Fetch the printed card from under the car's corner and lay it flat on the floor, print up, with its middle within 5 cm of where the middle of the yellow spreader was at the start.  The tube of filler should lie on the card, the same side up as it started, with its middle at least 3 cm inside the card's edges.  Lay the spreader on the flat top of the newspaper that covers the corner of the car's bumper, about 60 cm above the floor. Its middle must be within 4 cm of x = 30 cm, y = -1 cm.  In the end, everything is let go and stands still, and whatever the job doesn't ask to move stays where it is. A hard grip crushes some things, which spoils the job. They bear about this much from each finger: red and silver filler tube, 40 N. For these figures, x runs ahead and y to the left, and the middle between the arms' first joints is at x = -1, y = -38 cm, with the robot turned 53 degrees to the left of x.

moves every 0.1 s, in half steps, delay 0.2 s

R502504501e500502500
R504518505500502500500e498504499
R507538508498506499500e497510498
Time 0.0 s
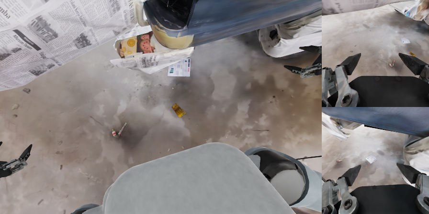C576 R623670343441559556569500573102e642640215 L381670267508560580600500490102e427639134

R510560510497508500500e494516498
R510578510497508500500e492520497
R509598512497510500500e491526498
R504614511496512499500e490530497
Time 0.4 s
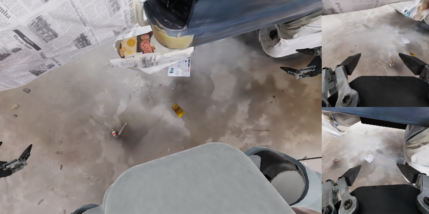C576 R625680345444559558572500570102e642642215 L381670267508560580600500490102e427639134

R497628508494512501500e488534499
R486638505494512501500e487536500
R477648500494512501500e484540501
R461654495494510501500e482544504
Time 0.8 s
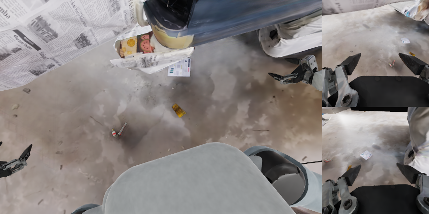C576 R626701347449561561577501564102e640648215 L381670267508560580600500490102e427639134

R446658491494508501500e482546507
R431658488494506501500e481546511
R416654481494504501500e479548511
R403648476e477548513
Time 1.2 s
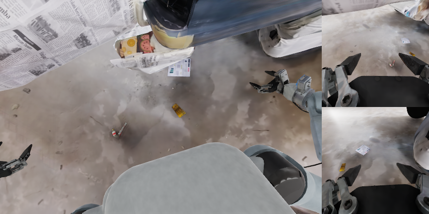C576 R618732347455563563582502557102e636656215 L381670267508560580600500490102e427639134

R388640472497500500500e476548515
R378630469e477546517
R366616465e474546521
R361602461500496503500e476544522
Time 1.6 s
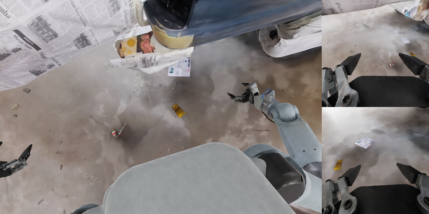C576 R600761343457565563583502556102e632665218 L381670267508560580600500490102e427639134

R359588457502494504500e475542523
R360574456503494502500e475540523
R366560455503492502500e476536525
R370546456502492504500e478532526
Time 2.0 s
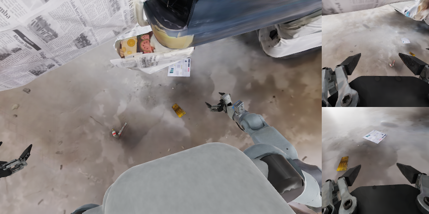C576 R573780336455563563582501557102e627674222 L381670267508560580600500490102e427639134

R382538457503492502500e478530526
R390528459505492504500e477526523
R406520461505494504500e481522521
R422514468503494502500e484518518
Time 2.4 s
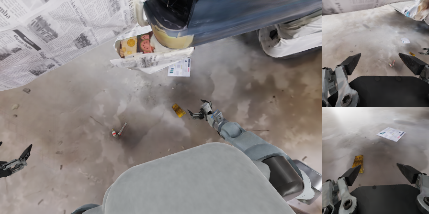C576 R549789327451561563579501561102e622680227 L381670267508560580600500490102e427639134

R438510473503494502500e486514515
R456504482e490510513
R474504488e494506508
R488502496e498504503
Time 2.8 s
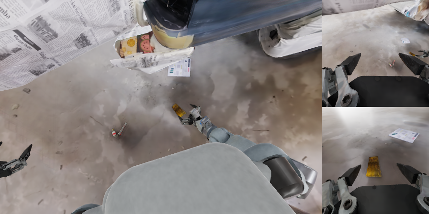C576 R535791321448558563577501564102e620684230 L381670267508560580600500490102e427639134

R494500501
hold
hold
hold
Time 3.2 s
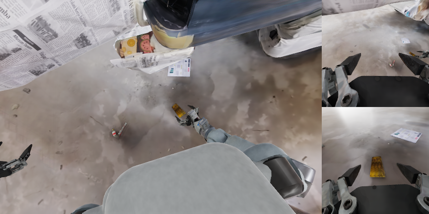C576 R532792320448558562577501564102e619684231 L381670267508560580600500490102e427639134

R497504500502498501494
R497510500502498501494
R498514499500500500488
R498514499498500499488
R497514500500500500488
R497510500500500500488
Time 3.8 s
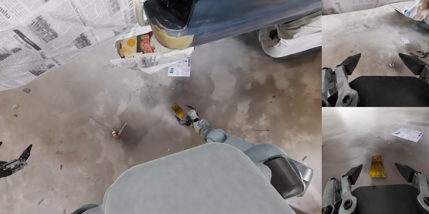C576 R532794320447558562577500564092e618685231 L381670267508560580600500490102e427639134

R497512498500498500488
R497512500500498500488
R499514502500500500488
R497512500500500500491
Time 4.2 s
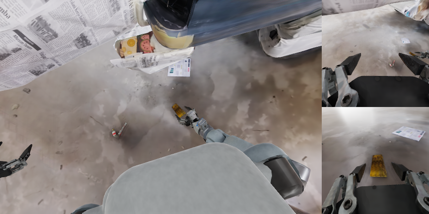C576 R531796320447558562576500565076e616687232 L381670267508560580600500490102e427639134

R496514499500498500495
R497510500
R500508500
R498508499
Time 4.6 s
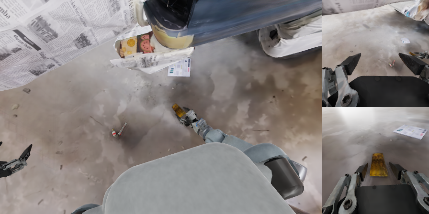C576 R531798321447558562576500565065e615688232 L381670267508560580600500490102e427639134

R498508499
R498508499
R500508500
R498508499
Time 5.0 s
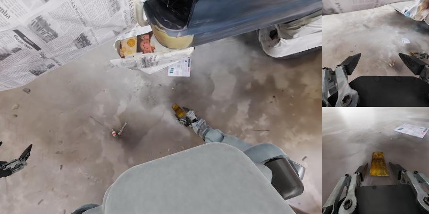C576 R531800321447558562576500565065e614689233 L381670267508560580600500490102e427639134

R501510498
R502512497
R500500500500500500500
R500500500
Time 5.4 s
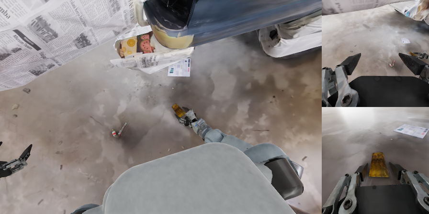C576 R530800322446556563576500565065e613689233 L381670267508560580600500490102e427639134

hold
hold
R501502498500500500494
R501502498500500500494
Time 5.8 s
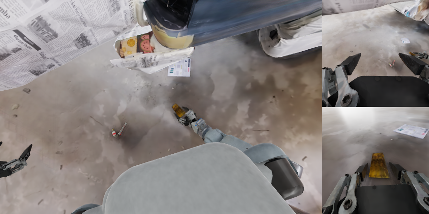C576 R530800322446556563576500565065e613690233 L381670267508560580600500490102e427639134

R501502498500500500488
R501502498500500500488
R501502498500500500488
R501502498500500500488
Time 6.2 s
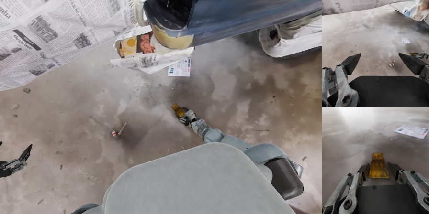C576 R530800322446556563576500565055e613690233 L381670267508560580600500490102e427639134

R501502498500500500488
R501502498500500500488
R501502498498500499488
R501502498498500499494
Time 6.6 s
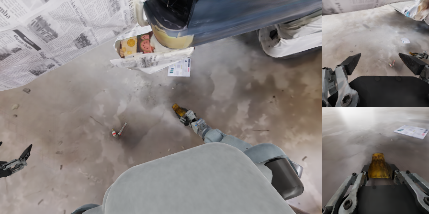C576 R530800322446556563576500565045e613690233 L381670267508560580600500490102e427639134

R501502498500500500494
R501496498500500500494
R503492500500500500504
R501472498
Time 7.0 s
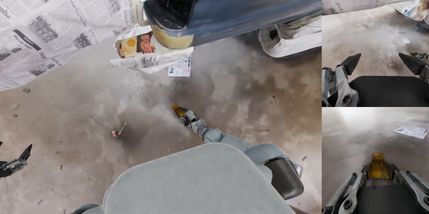C576 R530800322446556563576500565045e613689233 L381670267508560580600500490102e427639134

R500454500
R496460505
R494478505
R496492505
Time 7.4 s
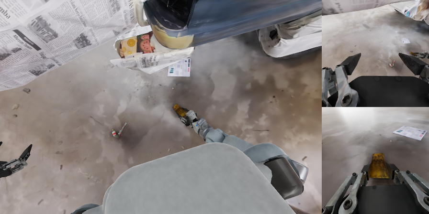C576 R531796321446557562576500565045e616687232 L381670267508560580600500490102e427639134

R499494504
R499494504
R498496503
hold
hold
